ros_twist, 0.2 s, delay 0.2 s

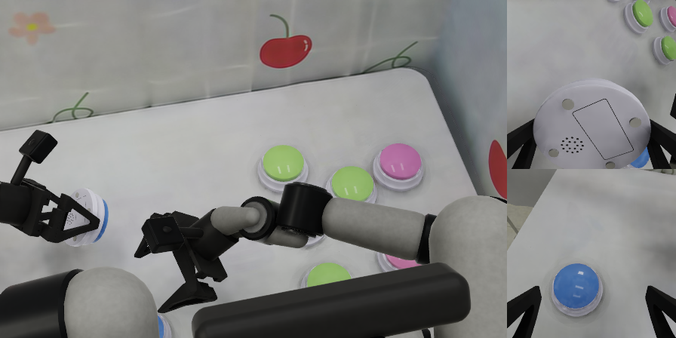R 301 129 136, -16 80 -57, 97 23 5, 89. L 430 228 130, 4 -75 -66, -68 -51 53, 87. Camera -176 86 1109, 54 -11 -83, -21 -98 0

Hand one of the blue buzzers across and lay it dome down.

right_twist: {linear: {x: -0.036, y: 0.011, z: -0.050}, angular: {x: -0.41, y: 0.01, z: 0.04}}
right_gripper: {position: 0.090}
left_twist: {linear: {x: 0.021, y: 0.006, z: -0.067}, angular: {x: 0.66, y: -0.03, z: -0.11}}
left_gripper: {position: 0.046}
